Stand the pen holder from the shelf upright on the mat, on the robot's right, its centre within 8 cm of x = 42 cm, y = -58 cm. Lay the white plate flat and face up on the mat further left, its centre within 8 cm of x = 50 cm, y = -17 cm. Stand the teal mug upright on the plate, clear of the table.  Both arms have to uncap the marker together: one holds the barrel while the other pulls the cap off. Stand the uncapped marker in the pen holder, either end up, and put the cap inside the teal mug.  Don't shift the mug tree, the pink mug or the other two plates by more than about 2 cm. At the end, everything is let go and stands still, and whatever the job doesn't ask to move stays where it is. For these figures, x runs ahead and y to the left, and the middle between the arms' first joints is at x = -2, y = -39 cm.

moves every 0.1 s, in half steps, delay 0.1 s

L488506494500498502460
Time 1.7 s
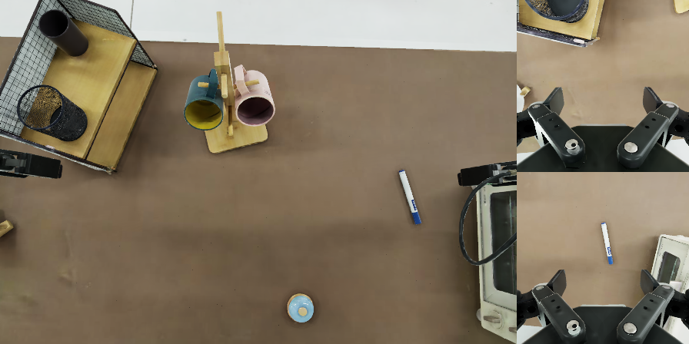C582 R601642266497600502600503506088e606579145 L414634268504600502599497490087e410579147

L476514489500494504460
L439532470499474518460
L406548451499454532474
L379560430504436546490
L367564413508424556500
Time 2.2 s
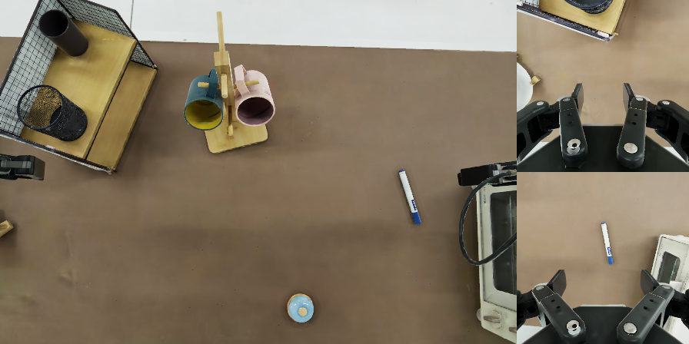C582 R601642266497600502600503506088e606579145 L403640265490599499599510508045e410579145

L360564401516420561500
L360564397522420563500
L362566395530424565500
L362566395536426565500
L362566397544432566500
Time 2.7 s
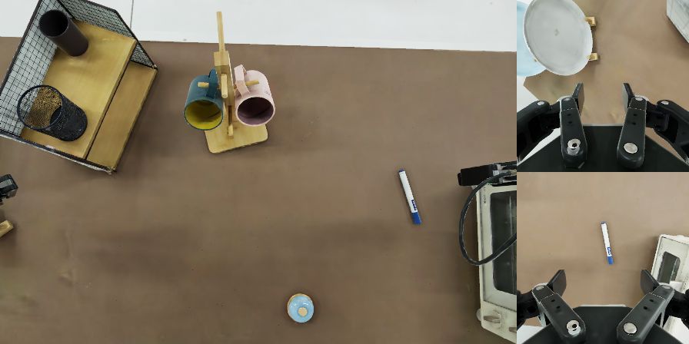C582 R601642266497600502600503506088e606579145 L372655248447584493564545562045e410578135

L364566399548436566500
L375562410548446560500
L387558422546456554500
L406550445533472539500
L421542461523484525500
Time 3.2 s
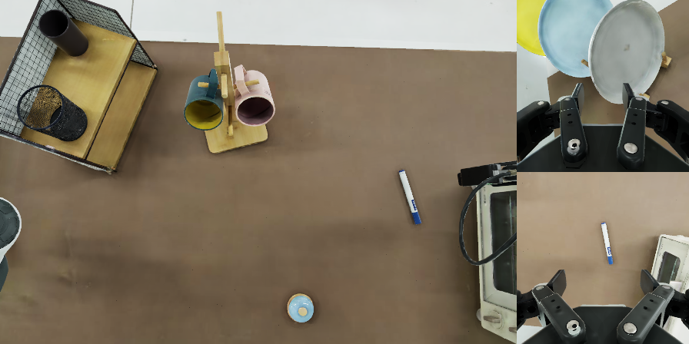C582 R601642266497600502600503506088e606579145 L350668235423563490523542588045e410578132

L435534478514494514500
L444530488508498506500
L452528494506500504500
L458526497
L466522499
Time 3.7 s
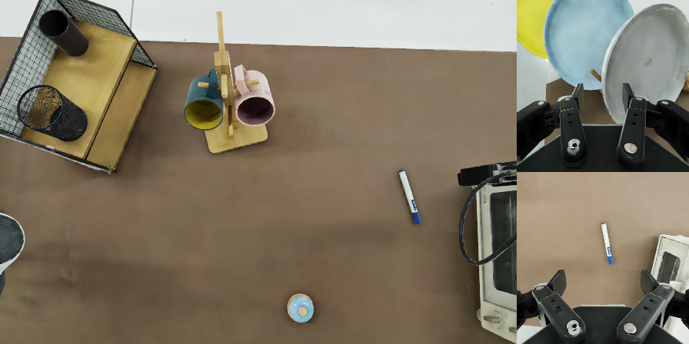C582 R601642266497600502600503506088e606579145 L341673232421560491519540590045e410578133

L474518499
L482510501
L486506500
L490502500
L490500500
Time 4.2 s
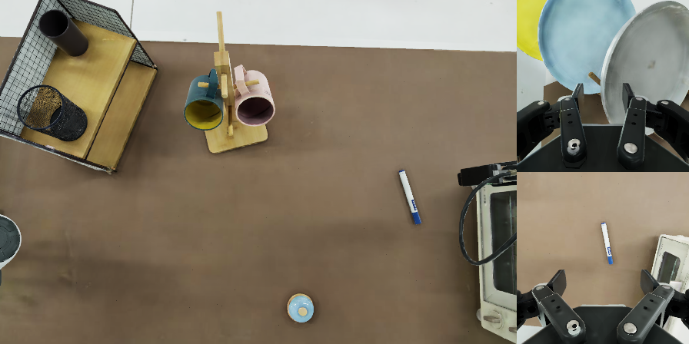C582 R601642266497600502600503506088e606579145 L339675232421560490519540590045e409578134

L490500500
L490500500
L490500500
L490500500
L492502498
L496502498
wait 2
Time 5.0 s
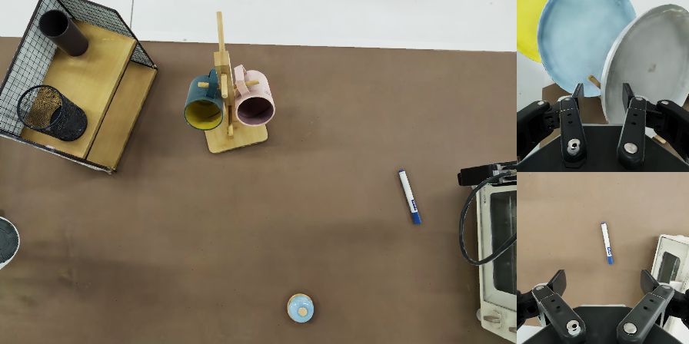C582 R601642266497600502600503506088e606579145 L338675232420560491519539590045e409578134

hold
L502498500500500500460
L502498500500500500460
L502498500500500498460
L502498498500500498470
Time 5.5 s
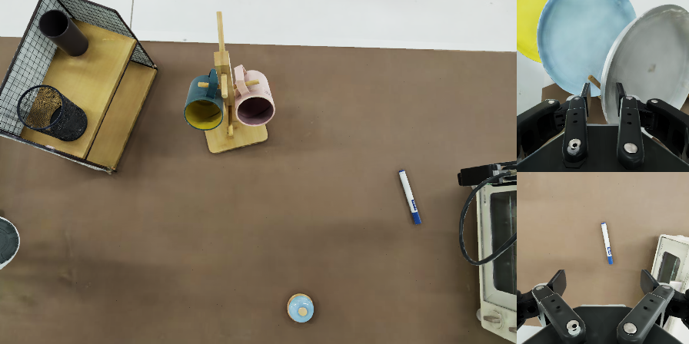C582 R601642266497600502600503506088e606579145 L338675232420560492519538590011e409578134

L498484496500500498485
L494470492500500500493
L488448488500500500493
L483426485500500500493
L483412483
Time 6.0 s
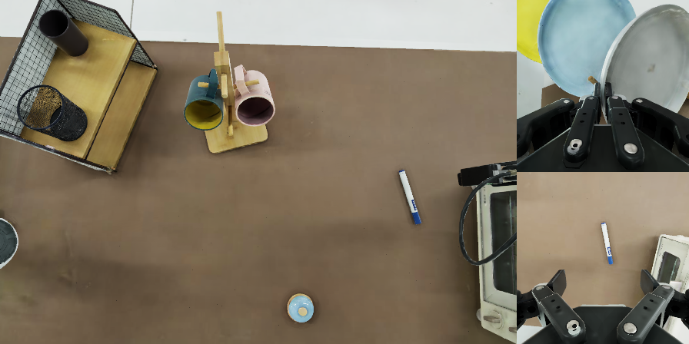C582 R601642266497600502600503506088e606579145 L336672232420560492519537591007e409578132

L487410480496500498493
L519428483492502490493
L552448486487504482493
L602478496477516461493
L642500503466526443493
